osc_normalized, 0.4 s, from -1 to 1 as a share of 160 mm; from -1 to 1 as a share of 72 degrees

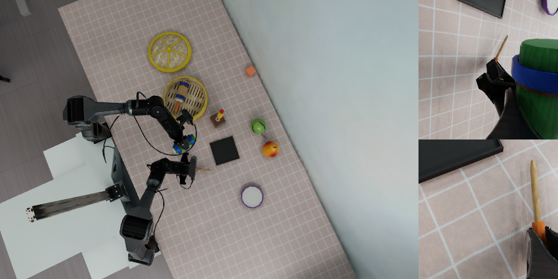R 342 -57 28, 49 -27 -83, -49 -87 0, 9. L 358 51 188, 13 -64 -75, 9 -75 66, 38. Camera 407 -88 1199, 5 11 -99, 91 -42 0

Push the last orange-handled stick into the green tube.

[-0.360, -0.259, 0.316, 0.060, -0.009, 0.084, 1.00, 0.000, 0.000, 0.000, 0.000, 0.000, 0.000, 0.44]
